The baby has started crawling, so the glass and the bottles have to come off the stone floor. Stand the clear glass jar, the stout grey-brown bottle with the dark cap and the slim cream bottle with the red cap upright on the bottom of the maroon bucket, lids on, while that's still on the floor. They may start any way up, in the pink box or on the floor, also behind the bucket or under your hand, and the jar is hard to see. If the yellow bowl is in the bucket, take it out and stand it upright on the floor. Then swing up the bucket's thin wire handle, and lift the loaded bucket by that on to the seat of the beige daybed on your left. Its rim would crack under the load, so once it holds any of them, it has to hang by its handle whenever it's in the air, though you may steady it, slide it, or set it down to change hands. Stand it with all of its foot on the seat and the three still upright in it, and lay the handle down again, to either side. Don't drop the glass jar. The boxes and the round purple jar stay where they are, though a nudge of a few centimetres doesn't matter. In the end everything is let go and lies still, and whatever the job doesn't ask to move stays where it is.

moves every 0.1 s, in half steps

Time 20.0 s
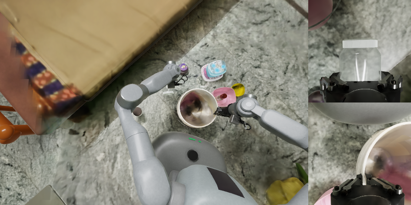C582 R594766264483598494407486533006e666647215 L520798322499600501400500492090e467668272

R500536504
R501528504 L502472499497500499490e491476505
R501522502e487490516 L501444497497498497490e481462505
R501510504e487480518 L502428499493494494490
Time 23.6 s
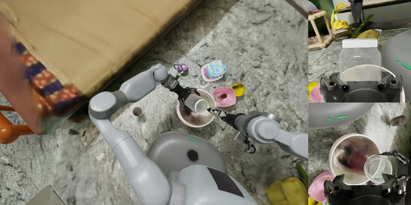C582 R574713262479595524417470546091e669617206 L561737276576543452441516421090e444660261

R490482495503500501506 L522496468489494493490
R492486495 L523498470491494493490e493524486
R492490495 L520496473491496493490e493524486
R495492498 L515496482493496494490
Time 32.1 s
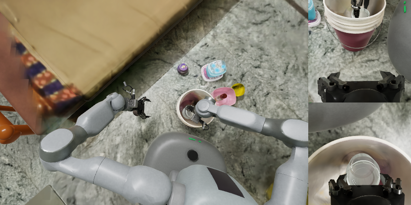C582 R560779268499600499414499550077e633658238 L491768273559581497500496400095e415639224

R504540499 L445532495501488515495
R505550496 L433538491500486517500
R504536499 L455524493500490511500
R504534499 L455526493500490511500
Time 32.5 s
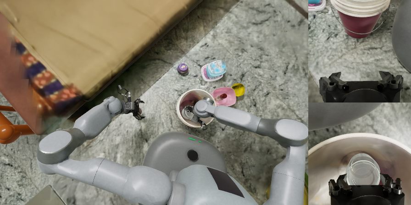C582 R561787268499600499414499550077e631662238 L481774272551586501509497400092e415637223

R502540499 L442532498499486515500
R505546496e478516504 L433536493498486518500
R504534499e481508505 L452524497500490513500
R504524499 L460522496502492510500
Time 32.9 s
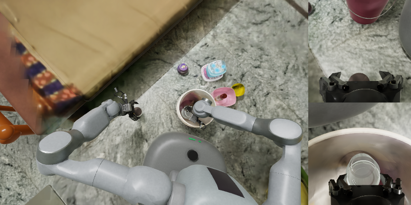C582 R561794268499600499414499551077e629665238 L471780271542591505517498401092e414637222

R501520497 L463520497501492508500
R503518497 L464520494499492509500
R504514499 L470516498498494507500
R504512499 L478512498500496504500
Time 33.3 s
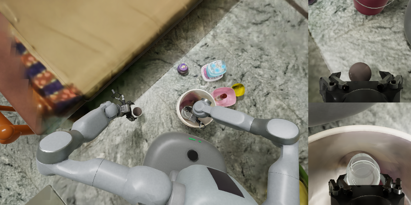C582 R561796268499600499414499551077e628666238 L464783271537593507521499402092e415637222

R501510497 L482510498500496504500
R501510497 L486508497500496504500
R501508497 L487508499
R503508497e489494506 L489508498501496502500
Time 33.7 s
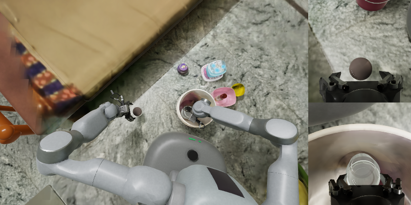C582 R561798268499600499414499551077e627667238 L461785270534594508524500403092e415637222

R503508497e489494506 L487508499500496504500
R504506499 L490506497
R504506499
R504506499
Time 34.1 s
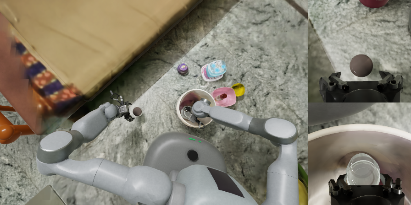C582 R560798268499600499414499550077e626666239 L460786270533594508525500403092e415637223

R506506498
R506506498
R505504496
R505504496
R505504496
R506504498
R505504496
R505504496
R505504496
R505504496
R505504496
R505504496497502499514 L506518500
R505504496497502499511 L511536502
R506504498499500498510 L518556502
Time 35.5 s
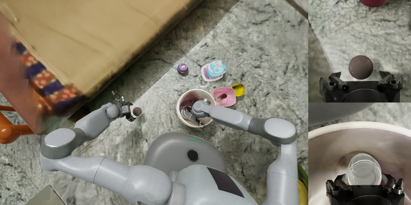C582 R561799268499600499414500551085e626666239 L461789270533594508525500403092e415639225

L518566504
L513546500
R497488499 L504528500
R497476499 L501524504
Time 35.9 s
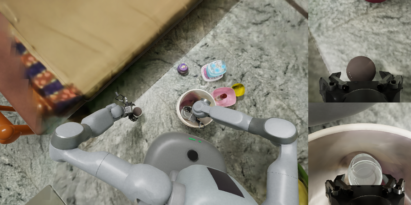C582 R561798267500600499414500550087e627665238 L464800271533594508525500403092e418647231

R496450501503500508500 L507520502
R501432502507500512500 L503512501
R503424503508500516500 L499508503
R502452499504498511500 L501504502
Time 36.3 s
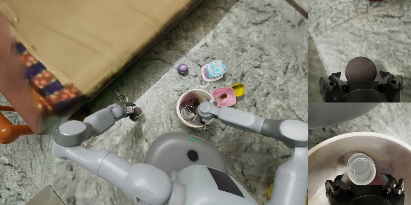C582 R561785268492600502414492550087e636658236 L465802271533594508525500403092e419649232

R503454501509498518500
R501442502516496530500
R517432505517496534500 L501500502502498499460
R527436503517496534500e594458437 L501500502502498499460
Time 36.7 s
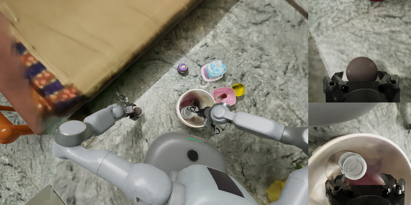C582 R561774269471595512416468544087e651652228 L465802271533594509525500403071e419649232

R533440507517498534496e588458431 L499500498500500500460
R543444506516498532500 L500498500500500500460
R545446507516498532494 L500498500500500500460
R546444509517498534495 L500498500500500500460
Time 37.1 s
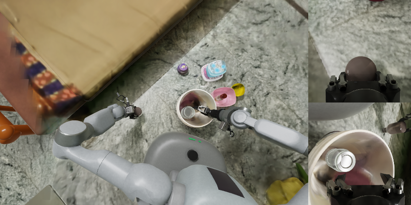C582 R566762271447582522426443535082e667646214 L465802271533594508525500403057e419649232

R547444510517498534494 L501478502499500498460
R549446512516500532500e548486427 L503460503
R543456512512500527495e531488446 L519444510497498492490
R538466511510500522500 L538436509492496484490
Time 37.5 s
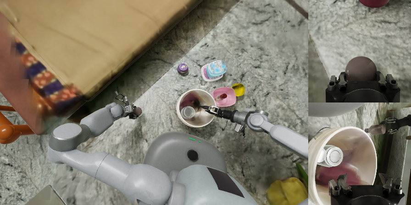C582 R572751272431567528439425527077e675645201 L466796270535594506525497403057e417645229

R534468511511500519500 L540432515491496482490
R524480508507500512500 L525454514496498489490
R525478510507500512500 L531456514495496487490
R523466511510498520500 L541448508490496480490
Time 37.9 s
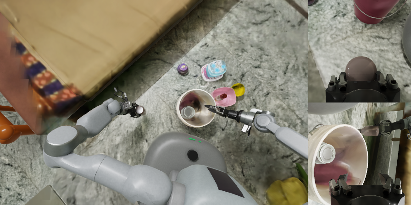C582 R576744273422554531450416520075e678646195 L474784271546589501527486405057e416642227

R532466512510500522500e507496485 L547438517490496478490
R525480510507502512500e502492495 L527460516493496486490
R524484506506500511493 L526460518495496487490
R522470507511498517493 L535450513491496482490
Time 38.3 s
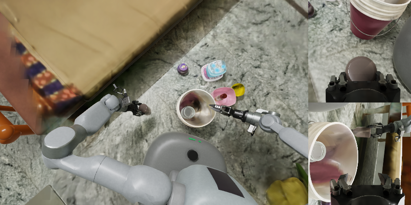C582 R579738274415542533461409514072e679646193 L482774273557582496527476407057e416641226

R532468512512500521495 L544438520490494478490
R525478510507500514500 L527460516494496485490
R525480510507500512500e495492510 L525462514495496487490
R523468511509498518500e495492515 L536450510489494483490
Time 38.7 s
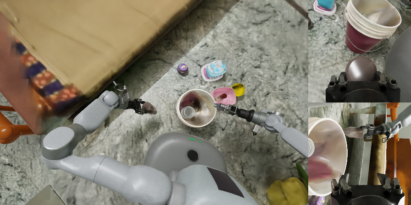C582 R583732276410527535473404507069e679647192 L489765274567574492527466410057e416641226

R526474507511498517500 L543438518488494479490
R519484506507498512500 L527460516493498486490
R517480506507498512494 L529462515495498487490
R521468509511498517494e489500523 L538450511491494482490
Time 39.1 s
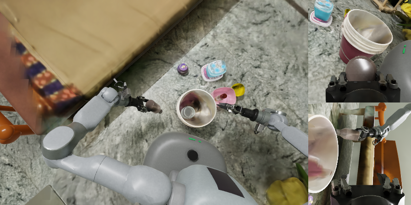C582 R587726277407514534485401500066e679649194 L496755276576564490525457413057e416641226

R525466510510498522495e487502528 L546440515490494478490
R517486506507498512500 L531460510493498486490
R512496504504500505500 L530460512493498486490
R510488505505500507500 L539448513489496481490
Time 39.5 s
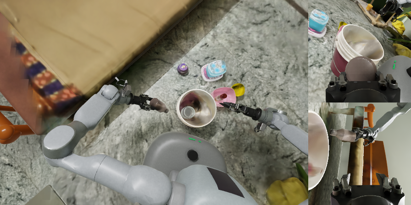C582 R590722278406504534494400495063e677649197 L503745278584553487521447418057e416642227

R511484507505500509500e489496521 L547440517490494478490
R508492505e488490526 L530462512494496485490
L531462510493498486490
L545450511489496481490
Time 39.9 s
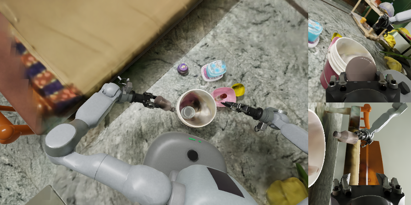C582 R591720278406500533497400494063e676648200 L509737279589544487517441421057e417643228

L551442515487496477490
L531464508493498486490
L536472512493496486490
Re494492513 L552464515490494478490
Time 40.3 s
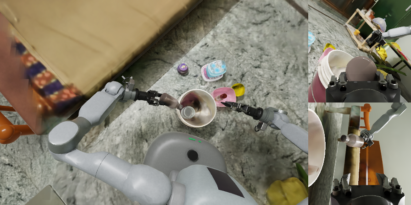C582 R591720278406500534498400493063e676648200 L519727282595529487511432427057e418646231

Re494492513 L562462511487496477490e510538515
R497504497 L561472514487496477490e513544517
L565474519488494474490
L566480516487496477490
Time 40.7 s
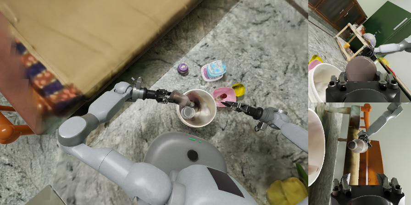C582 R591720278406500534497400493063e675647201 L532722284599511488501424434057e422654236

L566488516488496479490
L571492519488496479490
L568498515488496479490
L545498513493496486490
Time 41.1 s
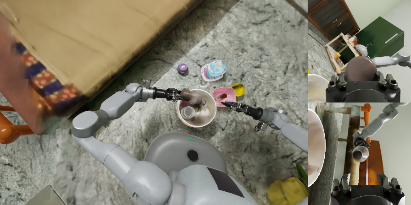C582 R591720278406501534497400494063e675647201 L546720287599496491491420441057e428664241

L535500513494496489490
L535498515494496489490e518540504
L536498510494498489490e520542503
L528498511497496491490
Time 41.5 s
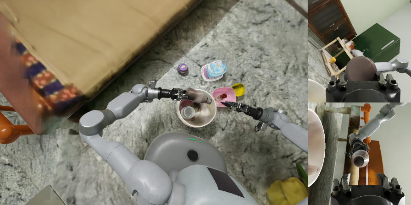C582 R591720278406500534497400494063e675647201 L553720289599488493486418444057e431671243

L521496511497496491490
L519498506497498492490
L515498505498500494490
L514496508498498494490
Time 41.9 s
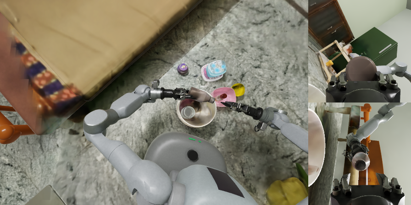C582 R591720278406500534497400494063e675647201 L556720290599484494483417446057e434675244

L514496508
L513498506499498496490
L511498507
L506498504
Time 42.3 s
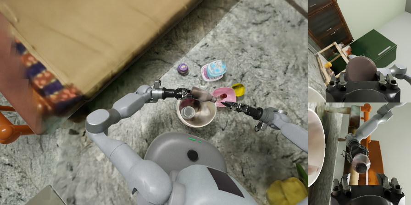C582 R591720278406500534497400494063e675647201 L558720290598482495482417447057e435676244

L501498504
L501498504
L501498504
L501498504
L501498504
hold
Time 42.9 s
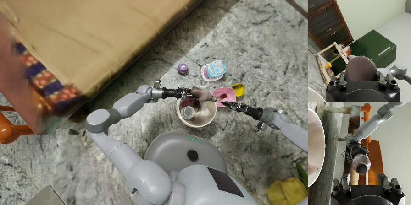C582 R591720278406500534497400494063e675647202 L558720291598482495482417447057e436676244

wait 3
R477500508
R458500513
R451500512
R472500506
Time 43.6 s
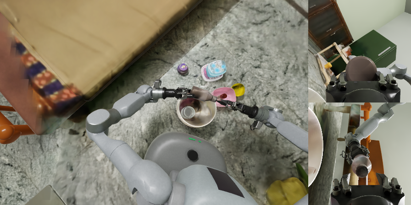C582 R585720281406500534497400493063e673648204 L558720291598482495482417447057e436676244

R479500506
R477502508501500502500
R474502505e486500525
R481502505e485494523
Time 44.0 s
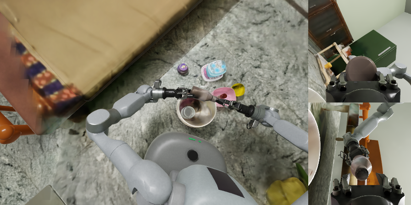C582 R581720282406499534499400493063e672648207 L558720291598482495482417447057e436676244

R484504504
R486502503
R486502503
R486502503
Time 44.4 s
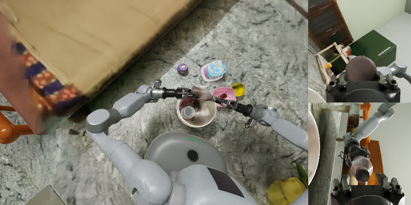C582 R578720283406499534498400493063e670648209 L558720291598482495482417447057e436676244

R486502503
R492502501500500500460e492496512
R496502501500500500460e493494511
R497502499499498498460
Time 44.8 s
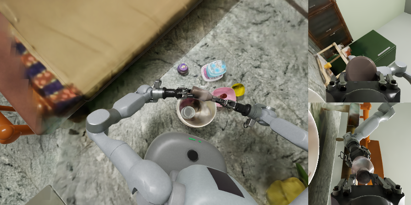C582 R577720283406499534498400493034e669647211 L559720291598481495482417447057e436677244

R500500500500498500466
R500500500500500500467
R499500498498500501467
R499500498498500501467
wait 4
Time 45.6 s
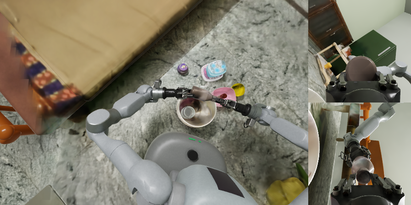C582 R577721283406500534498400493033e669647211 L559720291598482495482417447057e436677244

L500502500499500498528
L500500500499500498528
L500500500498500501524
R501500504 L499500498498500501508
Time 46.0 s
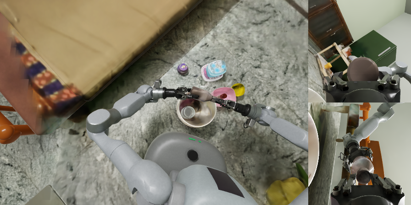C582 R576720283406499533499400494033e669647211 L559720291598482496482417447083e436677244

R501500504
hold
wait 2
L487502499
L477504500
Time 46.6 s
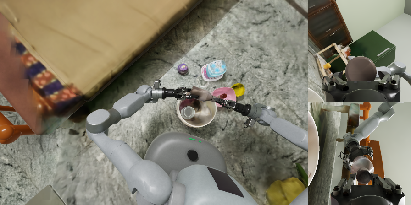C582 R576720283406499533498400494033e669647211 L558719290598481495481417447084e435677244

L452512503509502501500
L433518504517504505500
L429522509517502506500
L442514494524506508500
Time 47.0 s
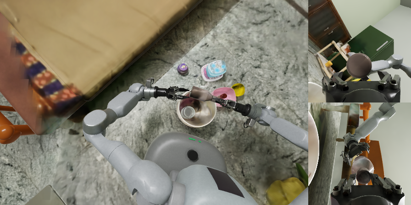C582 R576720283406499534498400494033e669647211 L545722290598484490481423439084e433674243

L454510474533508509500
Re495492508 L460502466537508508492e475480479
Re493492509 L467498457537510508492e475478477
L470494454536510506489
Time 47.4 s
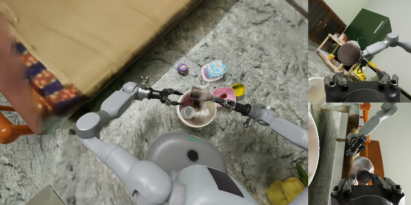C582 R576721283406499533498400494033e668646212 L537724282598494480481441422077e428669239

L468496454538510505493
L471502455537512508492
L472502459537510508494
L477506466537510508492
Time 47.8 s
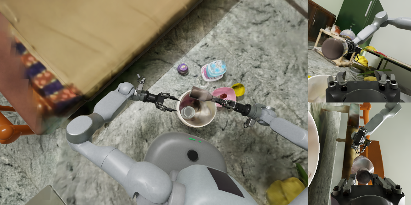C582 R576721283406499533498400494033e668646212 L531725273596506472476463410067e423661236

L479516467537510508495
R500500500499500496490 L487522475537510508493
R500502500499500492490 L488528479537510508500
R498502501492500479490 L493536488536510506494
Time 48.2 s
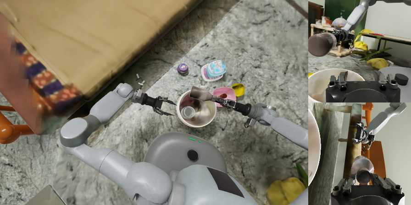C582 R576721284406505533493400495033e668643212 L527731267593520468471487405059e421657234

R498506501488500468490 L495542493536510506500
R496498500487498466490 L499550498537510508495
R493504494485498465490 L502552499537510508500
R493506494487500464490 L504552500536510506495
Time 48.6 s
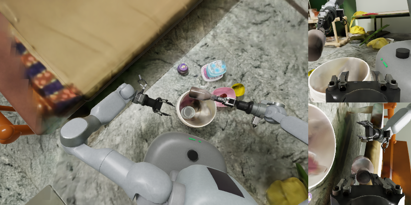C582 R576722285411532532468405504033e668627211 L526742267589535469463511408054e421657234

R490504495487498464490 L504552500536510506500e501520491
R491506493487498464490 L504554500536510506495e500522489
R492504495487498464490 L505550502536510504500
R491506493487498464490 L505552502536512506495
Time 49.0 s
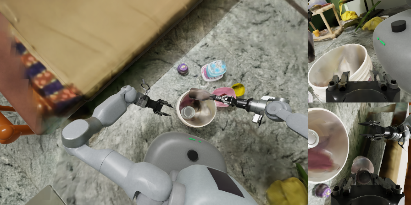C582 R576723286422556529445417513033e662612212 L526755267584548473455533417049e421660232

R492506495487496464490 L504552500536510506500
R491508493486496462490 L506550500536510506495
R492508495486498462490 L506552498536510506500
R492506495486498462490e440450522 L509552501536510504495
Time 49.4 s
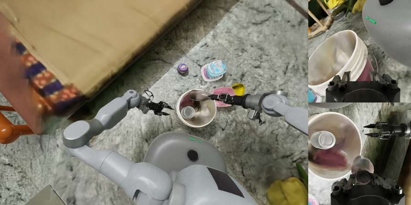C582 R575725286440577522426436520033e651600216 L526767268579558482447551433043e421662231

R492506496486496462490e442460522 L506554498536510506500
R491502499487496464490 L506552500536510506495
R492502503489498464490 L506550498536510506500
R495502504489498464490e444486527 L506554500536510506495
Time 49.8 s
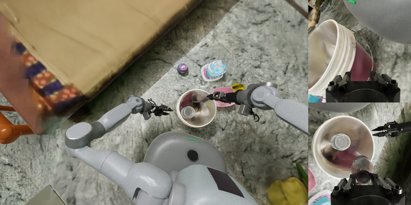C582 R575726285462592513412460525033e638593221 L525779268575566493439564454038e421665230

R494504502488496462490e455502527 L508554497534510506500
R491500503495498481490 L507530495518506504500
R489498504496496482490 L504526494516506503500
R504504500492500477490e480516522 L501532504525506504500
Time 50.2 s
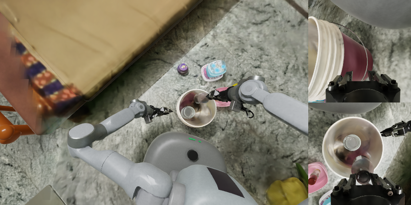C582 R574727286480598507406478526033e631593225 L526786269572570502434569470036e422668229

R500500504494498477490e489526523 L504536494520506503500
R493498505496500489490 L502520495511504500500
R495498504497500491490 L503516501509502501494
R503502501495500487490e506526515 L499520503512502504494
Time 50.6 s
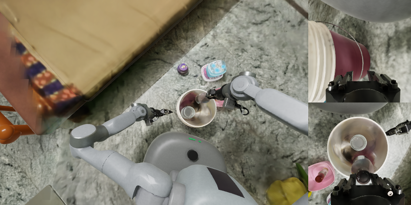C582 R574727286490599503404489527033e629596229 L526791268570571507432570479033e423670228

R503502501495498487490e514536516 L503518497511504502500e502516489
R495498504497500492490 L503514497509504501500e502516489
R500496506499500492490 L502512506508502499500
R503500501498500490490e510530511 L500512506509500501500
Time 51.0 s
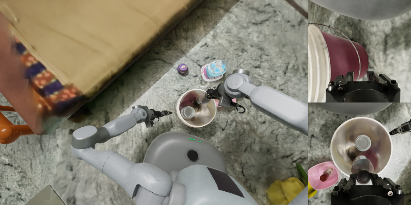C582 R574727286497600501404497526033e629601231 L526794268570571510431571485030e423673227

R503500501498500490490e519540512 L499514503510500503500
R496498501 L503512497507502502500
R500496506 L505504496
R508498504e507510502
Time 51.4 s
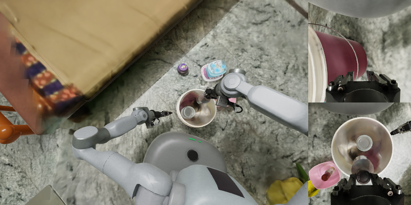C582 R573727286499600500404499526033e631605233 L526796268569571512430570488030e423674226

R509498501e507510502
R506498500
R504500500
R504500500
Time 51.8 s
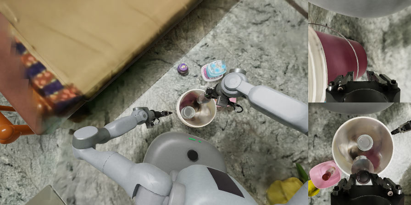C582 R573727286500600501404499527033e632606233 L526796268569571512430570488030e423674226

hold
hold
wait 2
R499516498
R499532498
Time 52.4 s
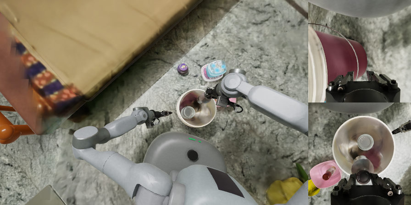C582 R574729286500600501404500527033e632608233 L526796268569571513430570488030e423674226

R501556497e515562518
R501570497e520580520
R496574495
R498568501
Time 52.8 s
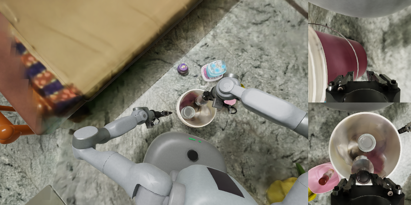C582 R574743286500600501404500527033e635621236 L526796268569571513430570488030e423674226

R500572500e507572512
R501574497e509582512
R497550497
R499548503
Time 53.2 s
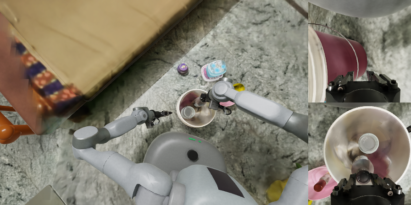C582 R574755286500600501404500526033e636633238 L526796268569571513430570488030e423674226

R499562503e500564504
R500576494e501580502
R497550497
R500548504
